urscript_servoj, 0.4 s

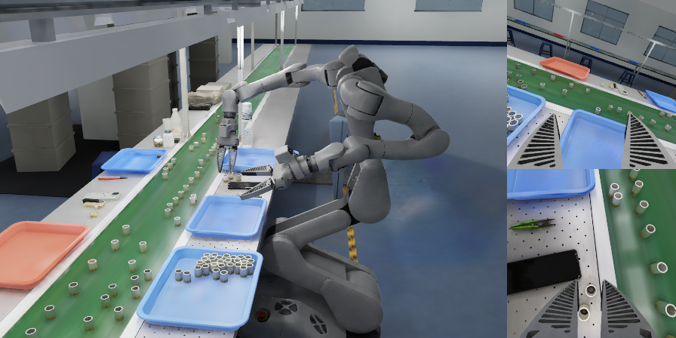R joints 8 -65 -94 -91 25 -24 63, 526 -251 59, 3 34 -94, 100 -9 0, 41. L joints 141 -17 -10 -167 -17 30 -12, 356 259 201, 94 0 -35, 11 -94 31, 118. Camera 108 1776 819, 13 -93 -34, -99 -14 0
servoj([0.1475, -1.1321, -1.6451, -1.5922, 0.4364, -0.4163, 1.1018]) # right
rq_move(168) # right
servoj([2.4678, -0.3049, -0.1720, -2.9195, -0.3025, 0.5209, -0.2071]) # left
rq_move(3) # left

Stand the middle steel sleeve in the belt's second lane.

servoj([0.1676, -1.0351, -1.5954, -1.5799, 0.5295, -0.5283, 1.0573]) # right
rq_move(166) # right
